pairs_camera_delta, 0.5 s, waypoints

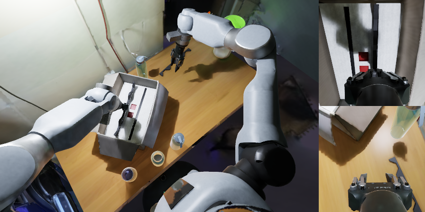R 87 -231 997, -16 53 83, -38 -81 45, 52. L -182 7 875, 8 10 99, -97 -23 10, 10. Camera 963, 0 -39 -92

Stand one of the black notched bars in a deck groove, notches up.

R: position x=-17 y=-20 z=+61 rotation rx=+11.1 ry=+4.6 rz=-17.2 grip=-1 | L: position x=-2 y=-3 z=-1 rotation rx=+0.4 ry=-0.3 rz=+0.0 grip=-10
